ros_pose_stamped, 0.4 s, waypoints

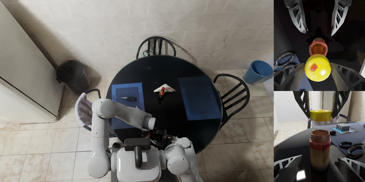R 210 -124 45, 33 92 -22, 94 -34 -1, 61. L 233 -65 116, 0 0 -100, -94 34 0, 40. Camera -80 -9 1356, 48 0 -88, -5 -100 -2
right_pose: {position: {x: 0.2101, y: -0.1243, z: 0.0445}, orientation: {x: -0.639, y: -0.447, z: -0.510, w: 0.362}}
right_gripper: {position: 0.0613}
left_pose: {position: {x: 0.2331, y: -0.0651, z: 0.1161}, orientation: {x: -0.574, y: 0.819, z: 0.002, w: 0.001}}
left_gripper: {position: 0.0401}

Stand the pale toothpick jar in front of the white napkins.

right_pose: {position: {x: 0.2265, y: -0.0810, z: 0.0383}, orientation: {x: -0.637, y: -0.446, z: -0.514, w: 0.363}}
right_gripper: {position: 0.0621}
left_pose: {position: {x: 0.2330, y: -0.0651, z: 0.1161}, orientation: {x: -0.574, y: 0.819, z: 0.002, w: 0.000}}
left_gripper: {position: 0.0277}
